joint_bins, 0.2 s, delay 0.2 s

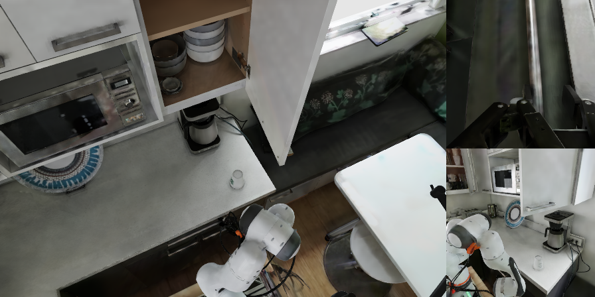R joints -72 28 10 -147 74 105 -72, 350 -143 -67, 76 62 -22, 31 -3 95, 38. Camera -164 77 1529, 48 -22 -85, -41 -91 0

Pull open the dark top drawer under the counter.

128 128 128 128 126 128 129 113
